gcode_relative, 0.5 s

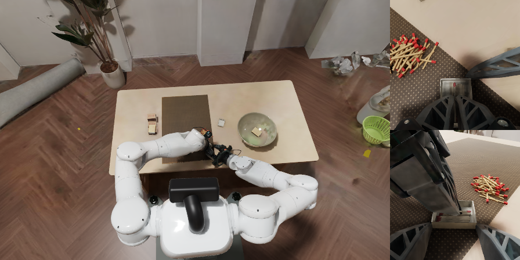R 454 -97 8, 64 61 -47, 69 -72 0, 49. L 466 -78 21, 30 -32 -90, -73 -68 0, 1. Camera -118 -1 1262, 49 -1 -87, -3 -100 -1

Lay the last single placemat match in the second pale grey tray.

T1 G91 G1 X0.0 Y0.0 Z0.0 A0.0 B0.0 C0.0 S47.1
T2 G91 G1 X0.0 Y0.0 Z0.0 A0.0 B0.0 C0.0 S15.8
